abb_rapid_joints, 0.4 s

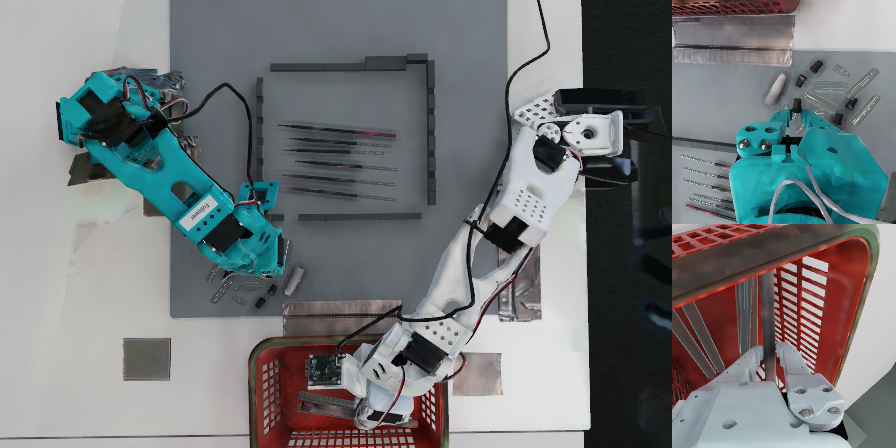R joints -56 43 -39 45 28, -320 -39 72, -56 34 -75, -80 -2 59, 9. L joints 51 -3 29 47 51, -156 59 38, -22 -19 -96, -11 98 -17, 7. Camera -117 -19 865, 1 2 -100, 5 -100 -2
T_ROB_R: MoveAbsJ [-55.7,42.9,-39.2,45.2,28.2], vmax, fine, tool0;
T_ROB_R: g_MoveTo 8.6;
T_ROB_L: MoveAbsJ [50.6,-3.4,28.5,47.2,51.3], vmax, fine, tool0;
T_ROB_L: g_MoveTo 7.1;

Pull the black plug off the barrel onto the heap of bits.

T_ROB_R: MoveAbsJ [-56.6,51.6,-49.1,48.6,29.7], vmax, fine, tool0;
T_ROB_R: g_MoveTo 0.0;
T_ROB_L: MoveAbsJ [51.9,-0.4,27.7,44.9,52.6], vmax, fine, tool0;
T_ROB_L: g_MoveTo 0.0;
